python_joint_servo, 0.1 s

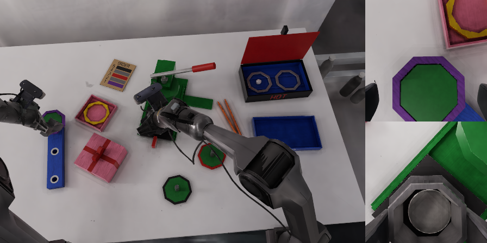R joints 49 122 -89 -8 36 19, 383 50 61, 39 23 -89, 48 -88 -2, 64. L joints 21 112 -76 -31 52 80, 406 383 78, 31 -27 -91, -64 -76 0, 95. Camera -3 0 860, 42 -3 -91, -7 -100 0
right.servo_j([0.855, 2.136, -1.555, -0.140, 0.633, 0.332])
right.gripper.move(0.064)
left.servo_j([0.368, 1.953, -1.334, -0.538, 0.914, 1.399])
left.gripper.move(0.095)

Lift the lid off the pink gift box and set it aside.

right.servo_j([0.850, 2.163, -1.578, -0.126, 0.659, 0.320])
right.gripper.move(0.052)
left.gripper.move(0.096)
